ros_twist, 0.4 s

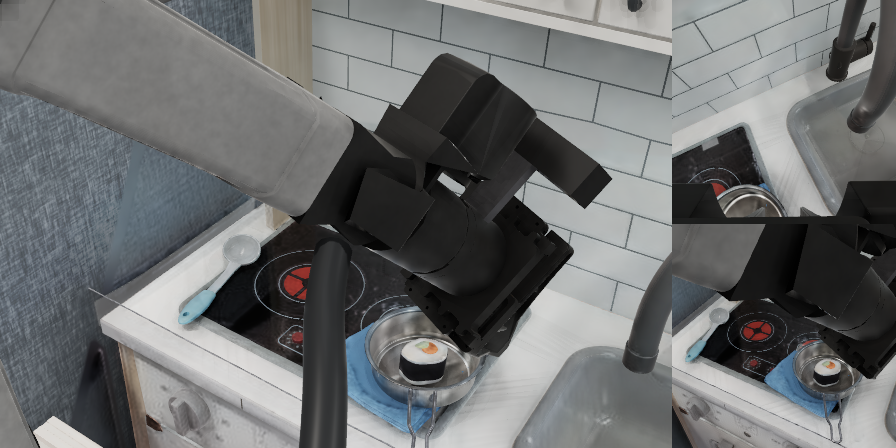R 354 -122 79, 68 -23 -70, -41 -90 -11, 30. Camera -105 -299 513, 68 46 -57, 56 -83 0

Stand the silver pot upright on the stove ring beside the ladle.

twist: {linear: {x: -0.001, y: 0.001, z: 0.000}, angular: {x: -0.01, y: 0.01, z: 0.00}}
gripper: {position: 0.030}
